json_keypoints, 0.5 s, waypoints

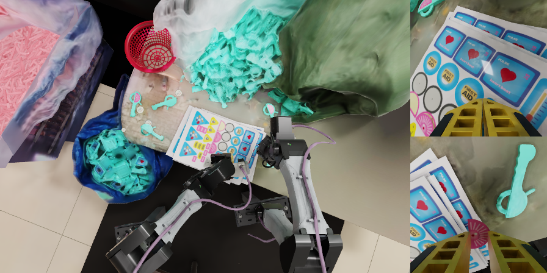R 218 -271 76, -2 1 -100, -79 -61 1, 17. L 224 -145 33, 35 -57 -74, -92 -8 -38, 0. Camera 243 -52 918, 9 -1 -100, -17 -98 0
{"right": {"points": [220.1, -271.3, 195.7, 232.5, -259.4, 75.5, 203.6, -281.9, 75.9]}, "left": {"points": [181.6, -76.3, 122.1, 214.9, -145.8, 29.6, 233.3, -144.2, 37.2]}}

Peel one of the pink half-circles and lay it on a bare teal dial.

{"right": {"points": [176.7, -312.7, 169.6, 187.1, -303.5, 49.5, 161.5, -319.9, 49.9]}, "left": {"points": [180.7, -72.3, 114.4, 212.1, -136.9, 17.8, 230.7, -135.6, 25.0]}}
